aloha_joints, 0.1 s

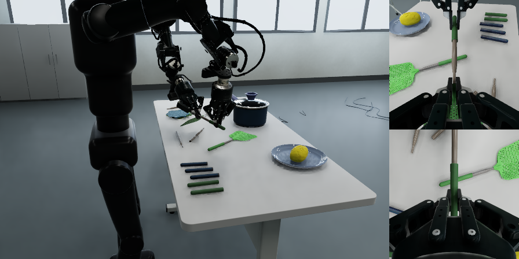R joints 102 -12 -49 71 -113 -4 38, 376 -118 114, -2 27 -96, 95 31 7, 13. L joints -78 22 38 -94 -80 -18 -7, 331 26 103, 29 -75 -60, -95 -31 -7, 8. Camera 69 -1220 509, 18 92 -35, 98 -19 0
[-1.366, 0.376, 0.670, -1.633, -1.399, -0.310, -0.129, 0.09, 1.782, -0.215, -0.849, 1.234, -1.978, -0.062, 0.670, 0.15]

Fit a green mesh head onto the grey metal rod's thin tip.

[-1.372, 0.370, 0.665, -1.641, -1.403, -0.303, -0.140, 0.00, 1.782, -0.215, -0.849, 1.234, -1.978, -0.062, 0.670, 0.00]
